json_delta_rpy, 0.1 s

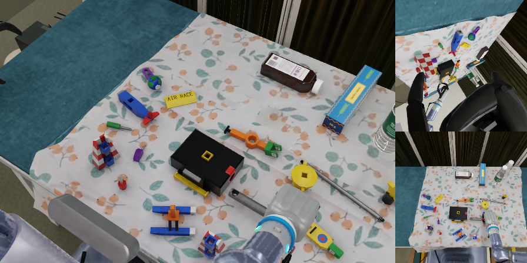R 370 -189 39, 1 49 -87, 100 -3 -1, 10, tips -35 79 126, -35 113 132, -33 84 80, -50 84 71, -68 90 65. L 312 434 205, 54 -59 -60, 82 21 53, 99, tips 45 33 128, 48 147 139, 39 83 80, 54 84 68, 70 91 59. Camera 9 -247 822, 48 32 -82, 55 -83 0

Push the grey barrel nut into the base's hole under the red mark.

{"right": {"position": {"x": 7.9, "y": 1.2, "z": 0.0}, "rotation": {"roll": 0.0, "pitch": 0.0, "yaw": -0.3}, "grip": 0.00}}
